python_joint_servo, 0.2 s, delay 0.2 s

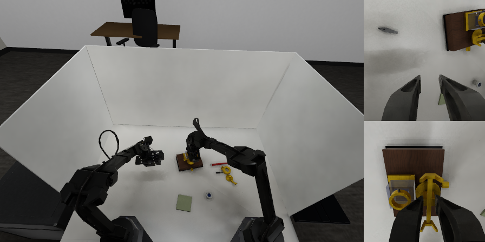R joints 34 36 -8 -1 63 113, 402 -20 84, -2 0 -100, -98 -21 2, 18. L joints -8 1 38 -28 41 10, 332 178 144, 18 -34 -92, 0 -94 35, 27. Camera -114 69 943, 70 -3 -72, -1 -100 3
right.servo_j([0.589, 0.620, -0.137, -0.015, 1.097, 1.975])
right.gripper.move(0.018)
left.servo_j([-0.145, 0.011, 0.657, -0.496, 0.711, 0.174])
left.gripper.move(0.027)

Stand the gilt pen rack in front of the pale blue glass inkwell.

right.servo_j([0.589, 0.628, -0.132, -0.013, 1.085, 1.970])
right.gripper.move(0.005)
left.gripper.move(0.026)
